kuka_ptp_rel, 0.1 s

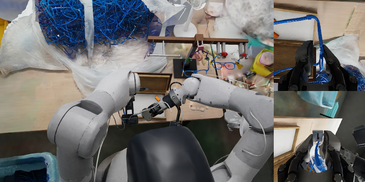R joints -138 71 116 -107 -88 30 -47, 279 17 161, -41 77 -50, -30 40 87, 20. L joints -64 -96 67 -111 71 -23 39, 338 118 152, -2 6 -100, -16 99 7, 17. Camera 45 54 1144, 34 0 -94, 2 -100 0

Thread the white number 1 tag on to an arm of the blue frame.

R: GRIP(36.5)
L: GRIP(0.0)
